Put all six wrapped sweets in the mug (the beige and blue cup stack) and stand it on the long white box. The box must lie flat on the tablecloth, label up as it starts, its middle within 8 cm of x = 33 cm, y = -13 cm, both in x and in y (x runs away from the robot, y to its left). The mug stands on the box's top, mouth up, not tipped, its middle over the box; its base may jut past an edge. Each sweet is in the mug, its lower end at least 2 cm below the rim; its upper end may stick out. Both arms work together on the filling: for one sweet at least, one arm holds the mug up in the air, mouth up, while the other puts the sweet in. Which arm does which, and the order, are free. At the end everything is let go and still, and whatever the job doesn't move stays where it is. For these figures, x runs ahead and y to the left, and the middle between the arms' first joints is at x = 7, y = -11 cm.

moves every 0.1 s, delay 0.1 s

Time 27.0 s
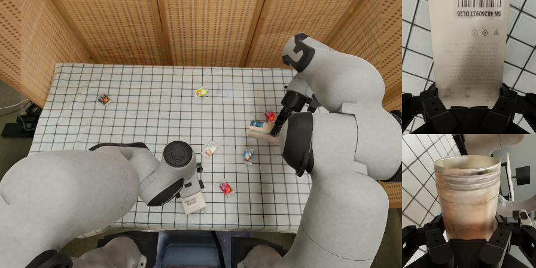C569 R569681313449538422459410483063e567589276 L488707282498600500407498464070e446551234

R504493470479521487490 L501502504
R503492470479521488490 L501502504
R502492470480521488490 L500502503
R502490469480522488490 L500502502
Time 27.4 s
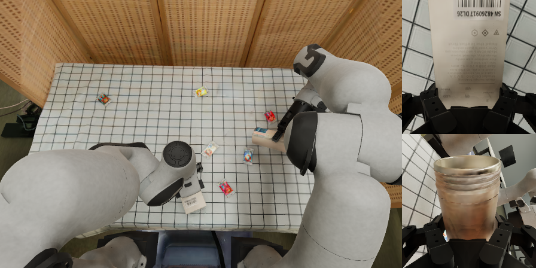C569 R571682307440530426450414506063e569589276 L488707282499600500407499464070e446551235

R501489469480522488490 L500502501
R500487468480522488490
R500487468480522488490
R499487468480522488490
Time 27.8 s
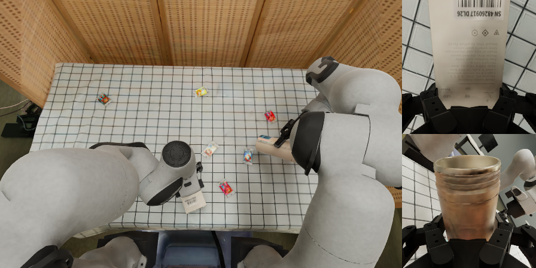C569 R573681299427523435445424535063e571586274 L488707283500600501407500464070e446552235

R498488468480522488490
R498490469480522488490
R498491469480522487490
R498493469480522486490
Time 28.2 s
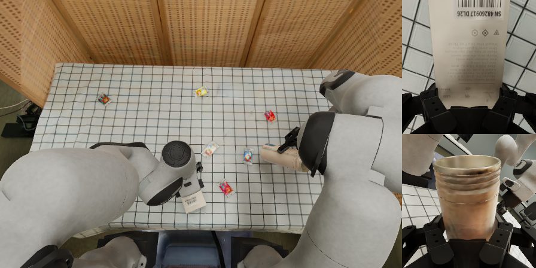C569 R574679291418518446448438559063e573582271 L488707283500600501407500464070e446552235

R497494469480522486490
R496495469481522486490
R495495469481521486490
R494495469480521486490
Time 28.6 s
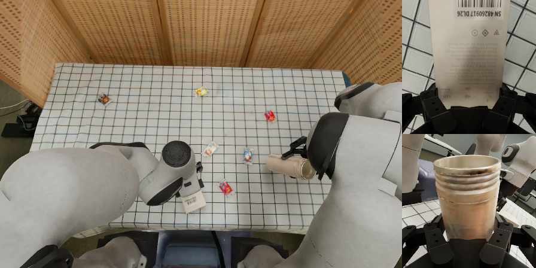C569 R576678284410518460456457579063e574577267 L488707283500600501407500464070e446552235

R493495470480521487490
R492496470481521487490
R492496477486516490490
R491496479487514491490
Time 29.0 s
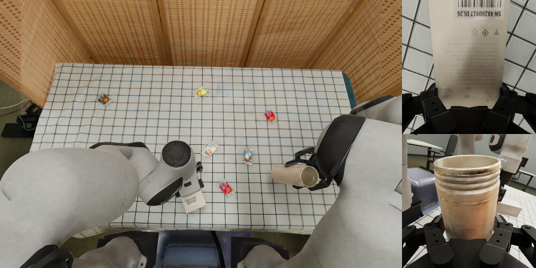C569 R577678277406521472467474591063e574572262 L488707283500600501407500464070e446552235

R491497481487513491490
R492498482488512491490
R492498485490510493490
R492498486491510494490
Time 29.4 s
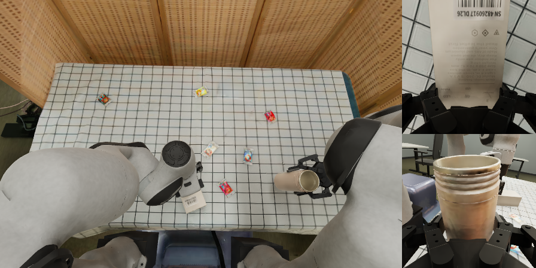C569 R577677272405524481477487597063e573568257 L488707283500600501407500464070e446552235

R492499487491509494490
R492499487491509493490
R492499486491509493490
R492499488492509494490
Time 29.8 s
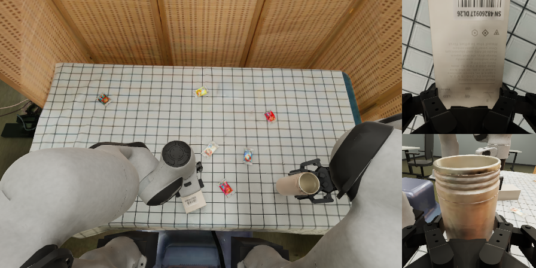C569 R577677270405527486484495599063e573565254 L488707283500600501407500464070e446552235

R492499490494507496490
R492499492496505497490
R492500494497503498490
R492501495498502498490
